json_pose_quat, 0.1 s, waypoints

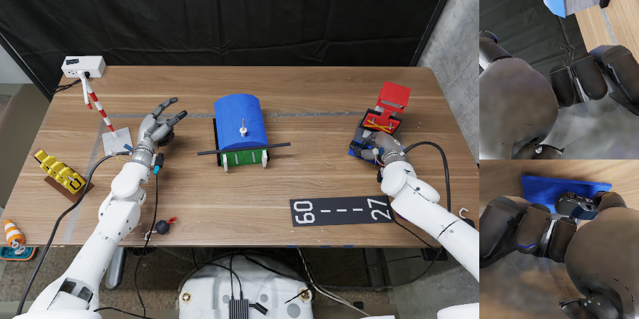R 589 -367 23, 25 22 -94, -66 75 0, 26, tips -80 -145 223, -78 -181 224, -38 -138 130, -17 -140 127, 0 -150 119. L 644 194 155, 40 -91 7, 83 34 -44, 95, tips -69 119 218, -73 232 216, -22 148 125, -2 150 121, 15 159 110. Camera 22 35 869, 53 -1 -85, -2 -100 0
{"right": {"position": [0.589, -0.367, 0.023], "rotation": [0.158, -0.345, 0.923, 0.058], "gripper": 0.026, "thumb": [-0.080, -0.145, 0.223], "index": [-0.078, -0.181, 0.224], "middle": [-0.038, -0.138, 0.130], "ring": [-0.017, -0.140, 0.127], "little": [0.000, -0.150, 0.119]}, "left": {"position": [0.644, 0.194, 0.155], "rotation": [0.509, 0.233, 0.640, -0.527], "gripper": 0.095, "thumb": [-0.069, 0.119, 0.218], "index": [-0.073, 0.232, 0.216], "middle": [-0.022, 0.148, 0.125], "ring": [-0.002, 0.150, 0.121], "little": [0.015, 0.159, 0.110]}}

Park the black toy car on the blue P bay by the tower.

{"right": {"position": [0.585, -0.390, 0.020], "rotation": [0.149, -0.392, 0.905, 0.064], "gripper": 0.000}}
